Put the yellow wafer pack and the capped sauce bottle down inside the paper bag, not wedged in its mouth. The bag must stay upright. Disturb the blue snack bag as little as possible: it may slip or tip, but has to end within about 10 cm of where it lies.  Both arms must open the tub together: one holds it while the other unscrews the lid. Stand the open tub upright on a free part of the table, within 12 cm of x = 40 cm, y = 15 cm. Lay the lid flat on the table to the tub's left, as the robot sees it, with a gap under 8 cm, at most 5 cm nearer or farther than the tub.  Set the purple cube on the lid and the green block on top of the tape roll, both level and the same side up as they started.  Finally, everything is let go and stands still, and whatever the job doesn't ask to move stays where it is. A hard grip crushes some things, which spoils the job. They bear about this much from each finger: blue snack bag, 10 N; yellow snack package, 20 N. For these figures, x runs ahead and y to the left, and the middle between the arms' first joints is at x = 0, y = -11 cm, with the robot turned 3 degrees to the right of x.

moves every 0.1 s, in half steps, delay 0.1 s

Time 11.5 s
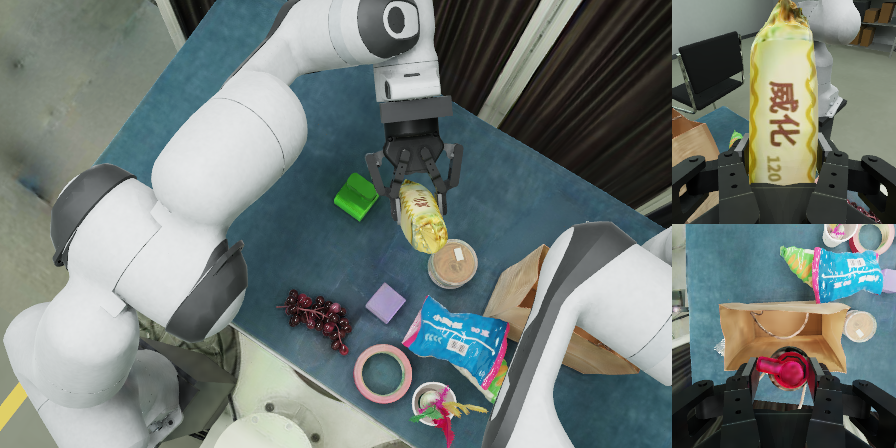C578 R592744281502600496412504547040e517675188 L529756311510539408401502489048e450693287

R490500489509496505490 L494446501
R485498492509496505490 L490450499
R481496495509496505490 L486454502
R479494495509494505490 L486454502
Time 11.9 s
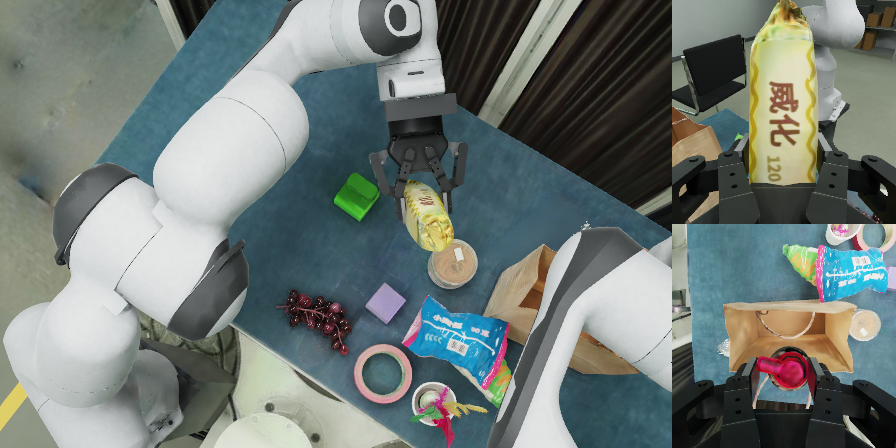C578 R593745280502600496412504548040e517675188 L530755311511537408401501488048e450693288

R479494495507494505490 L486454502
R479494495507494505490 L486454502
R483496494507496505490 L486460502
R487496496 L490470499
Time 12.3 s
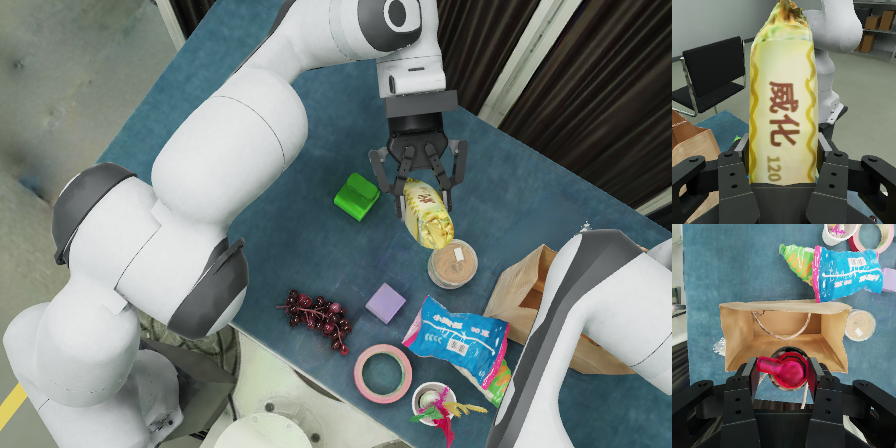C578 R592744280501600498412502547040e517675187 L529752311511537408401500489048e450693288

R494500497 L491480495
L493490493
L493496493
R503502504 L493502493
